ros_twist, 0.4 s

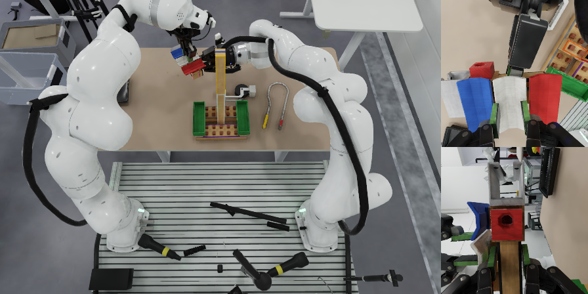R 581 111 189, -25 97 1, 1 1 -100, 32. L 571 137 245, 1 0 -100, -86 -51 -1, 29. Camera -192 -1 1043, 41 1 -91, 0 -100 -1

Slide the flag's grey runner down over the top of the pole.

right_twist: {linear: {x: 0.000, y: 0.000, z: -0.007}, angular: {x: 0.00, y: 0.00, z: 0.00}}
right_gripper: {position: 0.001}
left_twist: {linear: {x: 0.000, y: 0.000, z: 0.008}, angular: {x: 0.00, y: 0.00, z: 0.00}}
left_gripper: {position: 0.030}
